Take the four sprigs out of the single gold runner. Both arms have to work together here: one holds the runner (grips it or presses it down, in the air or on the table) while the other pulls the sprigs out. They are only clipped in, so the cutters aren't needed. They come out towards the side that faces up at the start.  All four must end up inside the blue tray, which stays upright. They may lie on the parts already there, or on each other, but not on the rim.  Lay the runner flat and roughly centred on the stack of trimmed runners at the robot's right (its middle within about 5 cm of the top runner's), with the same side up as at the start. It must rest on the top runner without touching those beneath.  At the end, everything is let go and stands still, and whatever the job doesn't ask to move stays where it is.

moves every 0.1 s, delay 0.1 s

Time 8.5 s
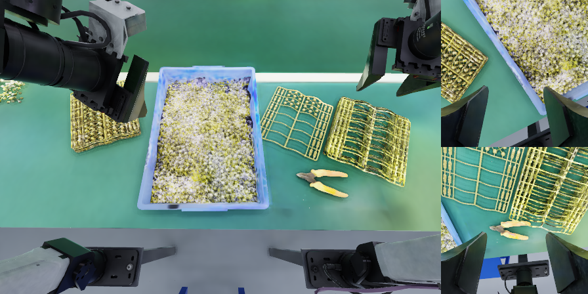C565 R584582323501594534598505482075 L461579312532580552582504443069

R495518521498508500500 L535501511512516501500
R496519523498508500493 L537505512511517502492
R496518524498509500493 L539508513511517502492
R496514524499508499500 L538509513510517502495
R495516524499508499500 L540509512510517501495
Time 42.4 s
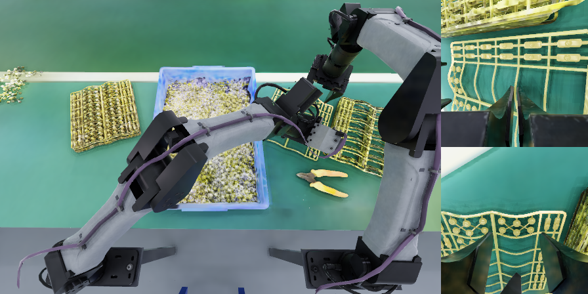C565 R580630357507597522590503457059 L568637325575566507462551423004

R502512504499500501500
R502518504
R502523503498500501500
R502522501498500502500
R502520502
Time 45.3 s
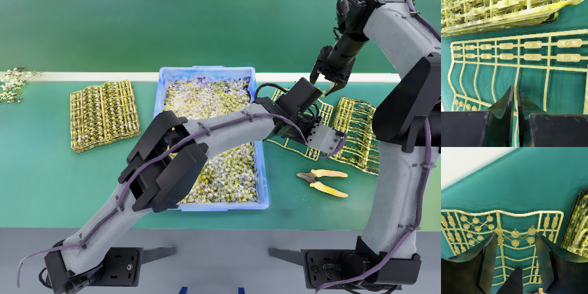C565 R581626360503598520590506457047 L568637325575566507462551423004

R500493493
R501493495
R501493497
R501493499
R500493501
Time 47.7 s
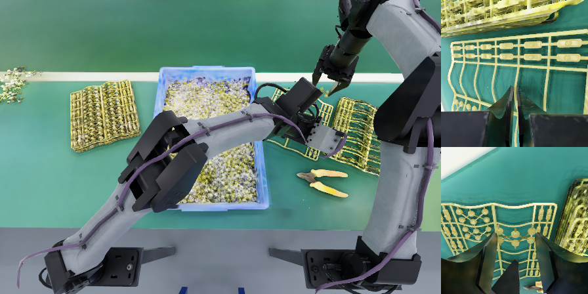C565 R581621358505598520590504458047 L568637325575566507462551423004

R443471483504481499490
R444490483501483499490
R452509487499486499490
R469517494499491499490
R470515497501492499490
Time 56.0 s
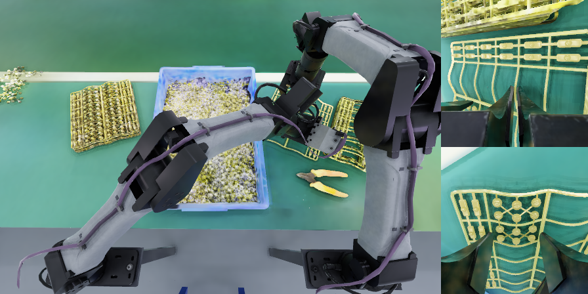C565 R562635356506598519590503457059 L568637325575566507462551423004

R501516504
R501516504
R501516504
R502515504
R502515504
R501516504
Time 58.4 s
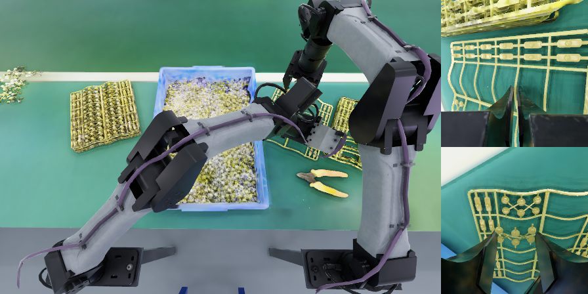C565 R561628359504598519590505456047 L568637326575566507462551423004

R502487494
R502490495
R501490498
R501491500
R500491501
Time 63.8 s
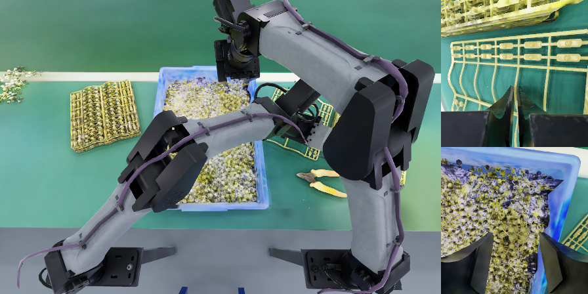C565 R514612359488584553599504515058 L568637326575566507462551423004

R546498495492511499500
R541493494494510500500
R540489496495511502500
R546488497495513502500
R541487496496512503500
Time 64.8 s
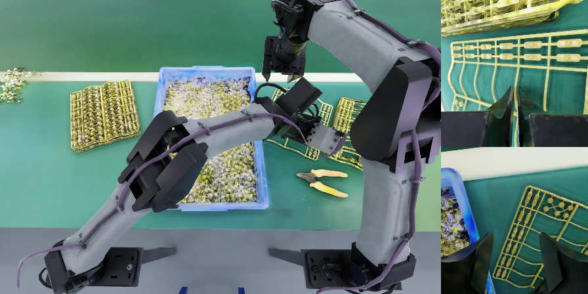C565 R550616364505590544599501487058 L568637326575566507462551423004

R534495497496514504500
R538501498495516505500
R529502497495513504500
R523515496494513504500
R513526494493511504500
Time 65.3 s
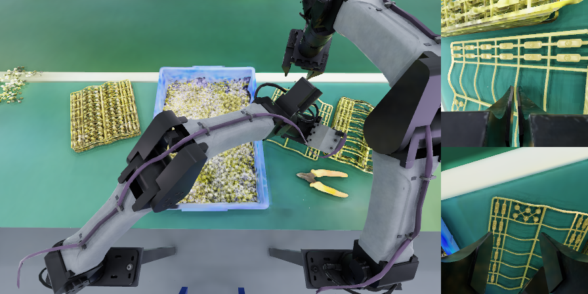C565 R562615366509590543596503473058 L568637326575566507462551423004

R510532493492511503500
R509533493493511503500
R509529494494510503500
R509524496496509502500
R509520499497509502500
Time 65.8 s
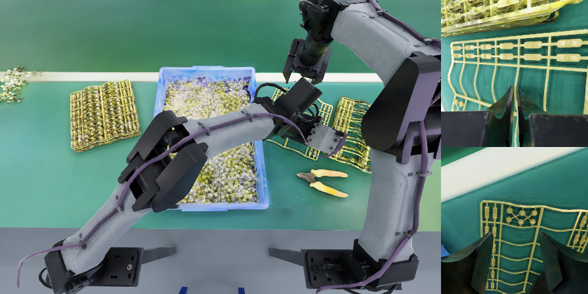C565 R563623365511592537594503466058 L568637326575566507462551423004

R507519499498508502500
R507520499497508501500
R507520498497508501500
R508519498497508501500
R507516498497507501500
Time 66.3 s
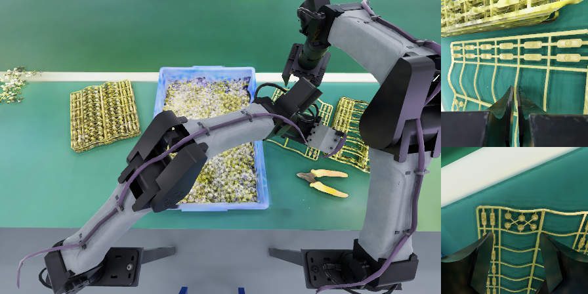C565 R563626365512592536593503463058 L568637326575566507462551423004

R507514497497506501500
R507512497497505501500
R507511497498505501500
R507510497497505501500
R507510497497505501500
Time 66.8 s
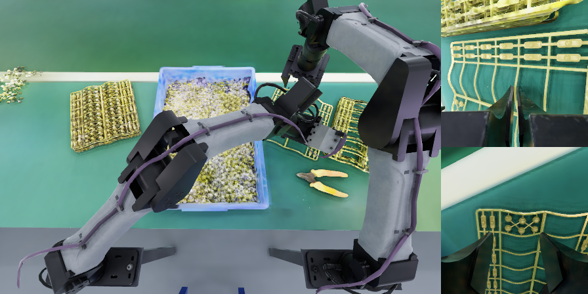C565 R564628365512593536592503461058 L568637326575566507462551423004

R507507497498504501500
R504504497498503500500
R501500498
R499500498
R499500498
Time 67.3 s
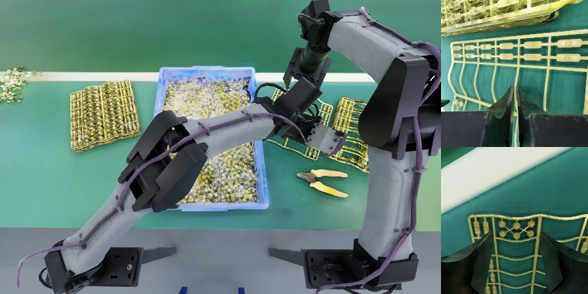C565 R566630365513593534590503457058 L568637326575566507462551423004

R499498499
R499497499
R499497499
R499498499
hold
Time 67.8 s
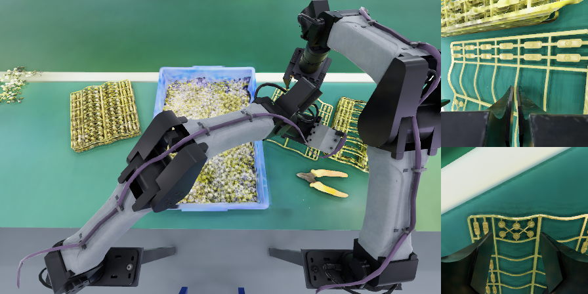C565 R566630365513593534590503457058 L568637326575566507462551423004

hold
hold
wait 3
R500507501
R500513502499499501500
R500518502
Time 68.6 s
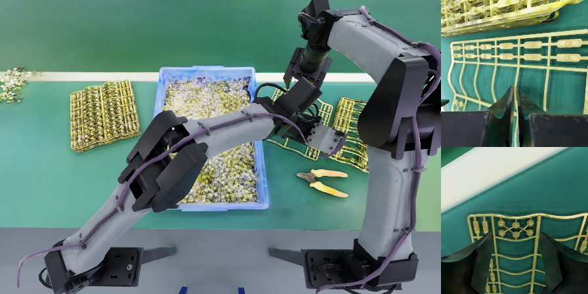C565 R566630365513593533590502457058 L568637326575566507462551423004

R499522501498499502500
R498520502
R498518503499499503500
R498516503
R497517503
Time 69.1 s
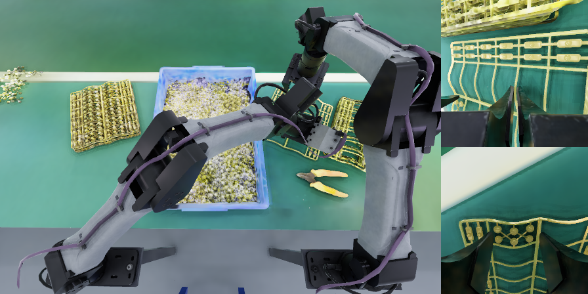C565 R566635364514594530590500457058 L568637326575566507462551423004

R497515504500499503500
R497515504500499503500
R497514504500499503500
R497514504500499503500
R497514504500499503500
R497514504500499503477
R498514504501499502477
R497514503500499502484
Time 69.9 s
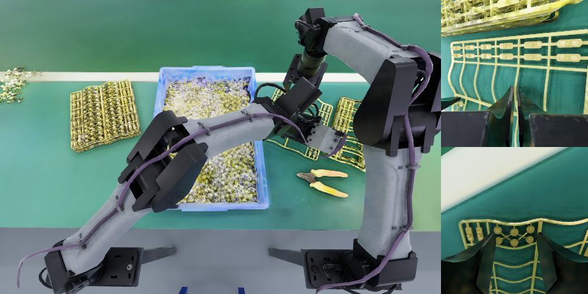C565 R566635364513595530590501457047 L568637326575566507462551423004

R498514502500500502489
R498513502500500502489
R498514502500500502489
R498504502
R499493502
R499486502
R499478502
R498468502
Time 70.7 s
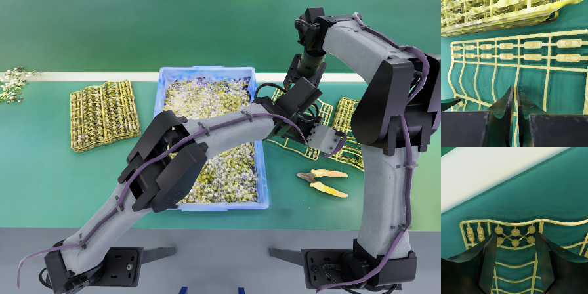C565 R566635364513595529590501457047 L568637326575566507462551423004

R498458502
R498461502503500502490
R500474495
R500489488497500500490
R501491488497500500490
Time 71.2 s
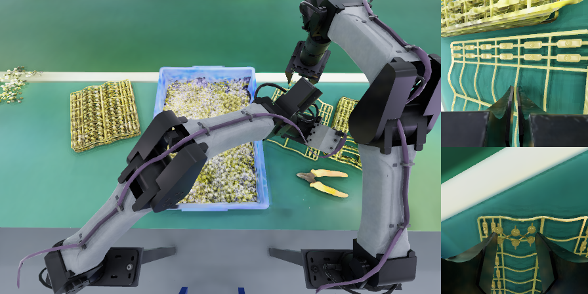C565 R565626368512594533590504457047 L568637326575566507462551423004

R501490490
R500490491
R500490492
R500490494
R500490497
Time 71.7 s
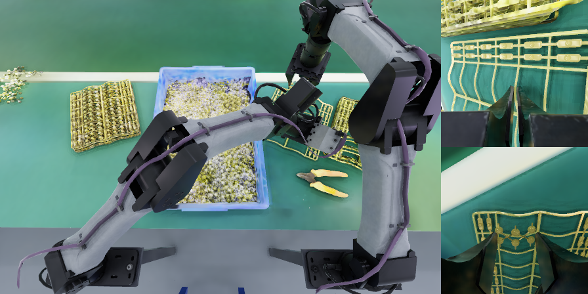C565 R565627366512595530590502457047 L568637326575566507462551423004

R500489499
R499487502
R499487503503500501490
R499490503
R500495502
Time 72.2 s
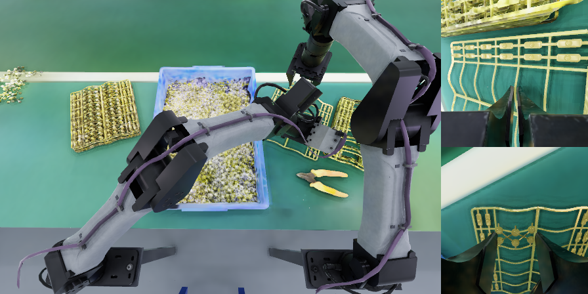C565 R565625365512595530590502457047 L568637326575566507462551423004

R500498502
R500498503
R500498503
R500499503
R501500502
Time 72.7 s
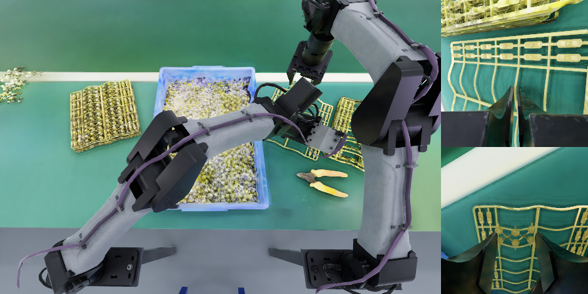C565 R565624365511595530590503458047 L568637326575566507462551423004

hold
R501502500
R501503500
R501503500
R500503500
R500493500502500500490 L500500500500499500524
R500484501504500500490 L500501500500500500524
R500476501506500501490 L501500500501499499519
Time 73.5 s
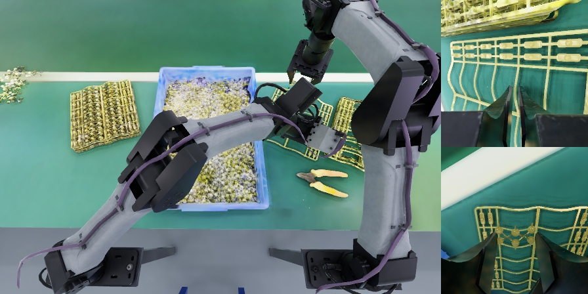C565 R565623365511594531590503457047 L568636327576565508463553424025

R500470502507500501490 L498505496
R500470501507500501490 L499492496500500500500
R500474501506500500490 L500478497501500498500
R500481501505500500490 L500464498502500496500
R500486501503500500490 L501449499504500494500
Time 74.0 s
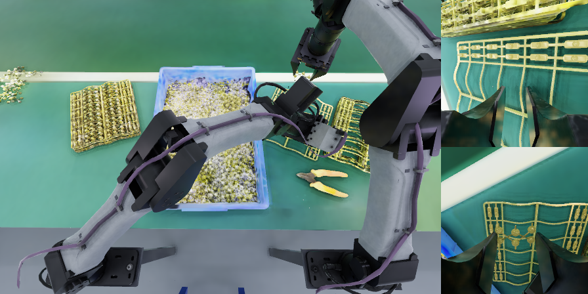C565 R565614366510592538590507458048 L568636326576565508463553424025

R500487501503500500490 L503435501506500491500
R500489501 L506434504507500490500
R500488501503500500490 L502423506508500488500
R500489501503500500490 L506422509509500487500
R500489501503500500490 L509423511510500486500
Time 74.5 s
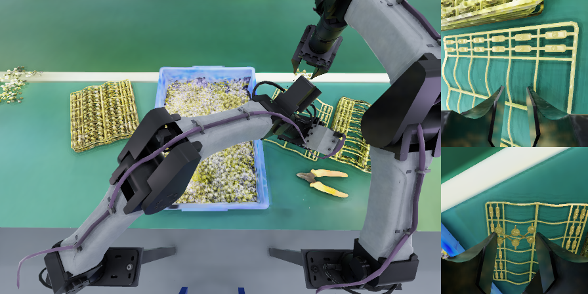C565 R565613366510592538590508458048 L562635322571570504459546421026

R500489501503500500490 L514425515511500484500
R500490501 L516429516511500484500
R500491501 L516430516511500484500
R500495500 L517429516511500483500
L517431515511500484500
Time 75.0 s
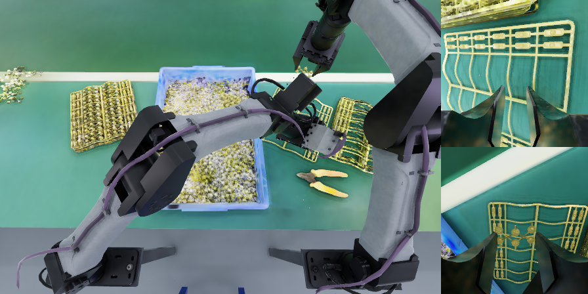C565 R565609366510591541590509458048 L562632322571570505460546421026

R500501499 L508426512510500485500
R500500500 L498429510509500488500
L495448508506500491500
R500499500501500500490 L482466506502496494500
R500499501 L472484503498491498500
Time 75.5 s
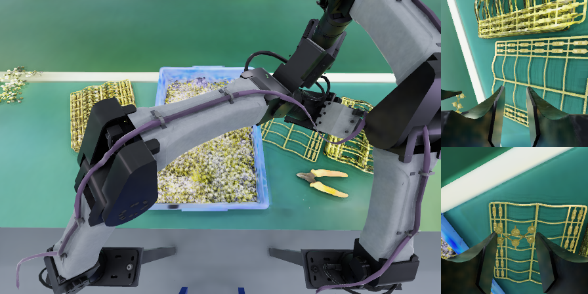C565 R565609366510591541590509458048 L562607324580559511467558426026

L469492502496490499500
R492500498501497500490 L468485505496486497508
R483501495500495499490 L465479508497483495508
R478501494500493499490 L463480509498481495505
R467501494502490499490 L463480511498479496500
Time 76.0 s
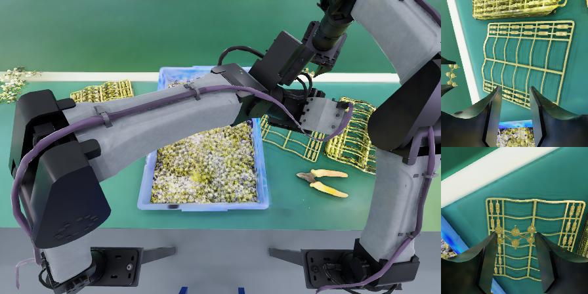C565 R565609364510591539591508459048 L547604319577562514476549417034

R457503491501486499490 L464482511498478496500
R452503491502484498490 L464486511497478496500
R451501493503483499490 L462488511497478497508
R452503492503483499490 L461488512496478497508
R454502492503483499490 L461488511497478497505
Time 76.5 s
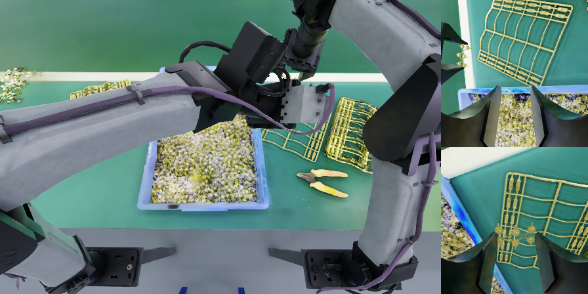C565 R549610357505592538596506474048 L533597318575561526495544410042

R453503491502483499490 L459489509496478497500
R452503491502483499490 L458491508495478498500
R452503490502483499490 L458493508495478499500
R452504489501483499490 L456495506494478500508
R451505488501483499490 L454498504493478501508
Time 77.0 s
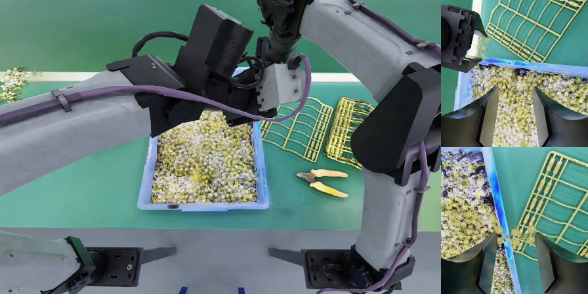C565 R532610352499592539600504492048 L519590318571559538517538409044

R452506488501483499490 L454500503492478501505
R452509488501482499490 L452499503492478501505
R451513489500481499490 L450500502492477501500
R456515492500483499490 L454501502492479502500
R465526497500487499490 L453501501492478502500
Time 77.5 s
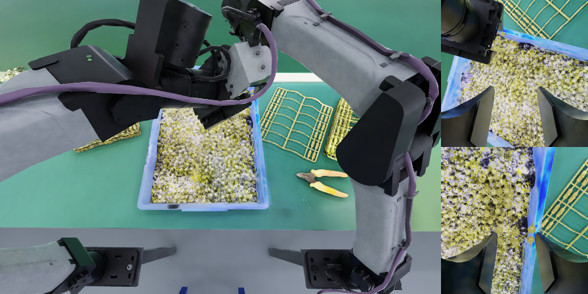C565 R517610345493592539600503509048 L505585317564561546536530411054

R475541499499492499490 L452501501491478502500
R483550502498495498490 L454503500491479502500
R488552502497496498490 L452502500491478502508
R488546504499496499490 L451501499491478503508
R488543504499496499490 L454502499491480503505
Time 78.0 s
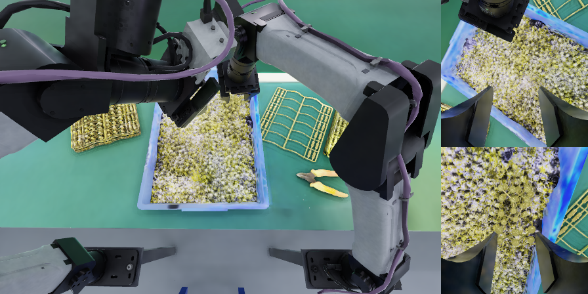C565 R512615344491592538599503515048 L489580316555565553555521419059

R489537503499496499514 L453499499491479502505
R488529504499496499512 L452495499492479502500
R489527502499496499509 L456491501493480501500
R490517501498496499500 L455487501494480501500
R490506500498496498500 L454487500494479501500
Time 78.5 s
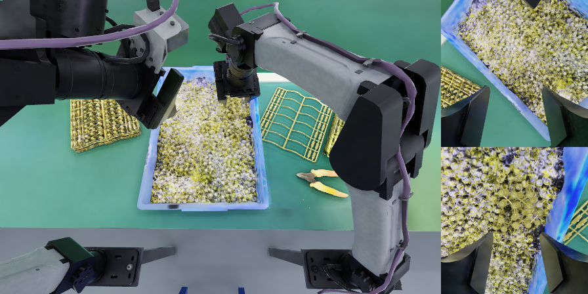C565 R512618344490591539599504515059 L471578314542571556573511432066

R491500500498496498500 L457490499494480501500
R499494497496494497500 L455490498493480501508
R509495492494491495500 L454489498493480501508
R514498490492490494500 L456490498493481501505
R524502489492486493493 L458490496493482501500
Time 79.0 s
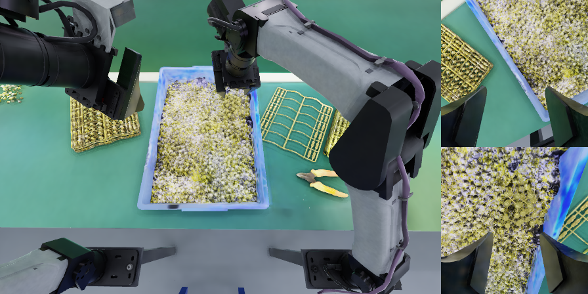C565 R511611345489591540598504520059 L455573313529575559587505451073

R536504491492484492493 L459491495492482501500
R543506491492482492495 L459491495492483501500
R546504489492480492495 L458492496491483501508
R544503489493478493495 L458495496490483501508
R541503489493478494500 L460497497489483500505
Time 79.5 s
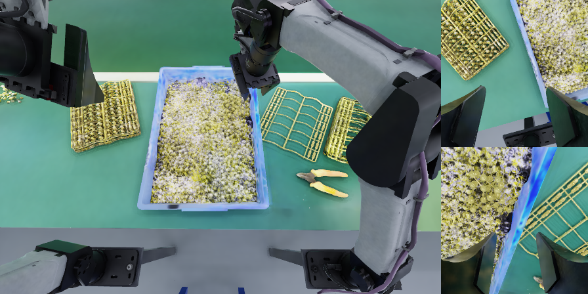C565 R528611344491594531594497535048 L438566311516578560596502472081

R541505488493477494495 L461500497488484499505
R542506488492477494495 L462500497488484498500
R541506488492477494500 L463500497488485498500
R542506488492476494495 L470501497489488498500
R542506487492476493495 L476503498490490498500
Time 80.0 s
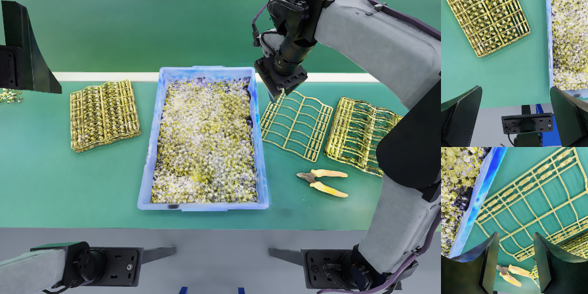C565 R544610343491597524585494552042 L423563309506583556600499491085

R540506487492477494500 L481505498490492498500
R539512487491475493494 L487506500492495499500
R538519487490474493495 L493507502493497499500
R529519488491477494500 L497508503495499499500
R520524490491478495495 L497508505496499500500
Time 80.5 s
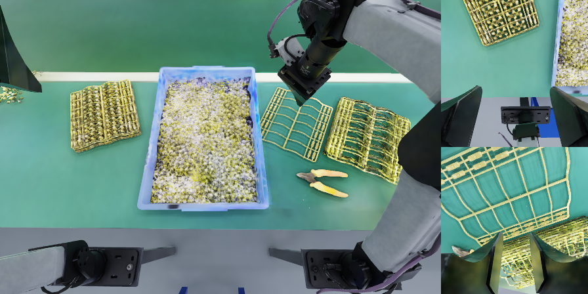C565 R562613340496599515569492572033 L418561307503586552600497499085

R512526492492480496495 L497508506496499500500
R509529493492482496500 L496508506496499500500
R508530496494484496500 L496507506497499500500
R507526499495488497500 L497504504
R505526501496490498500 L498500501
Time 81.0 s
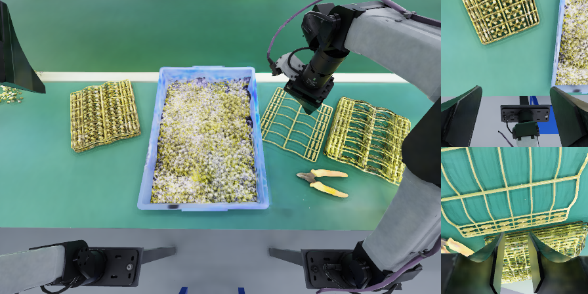C565 R565619337498600508554495584029 L418564308503587549600497500085

R503525503497492498500
R503527502496493498500
R502528501496493498500
R502530500495493498500
R502532499495493498500
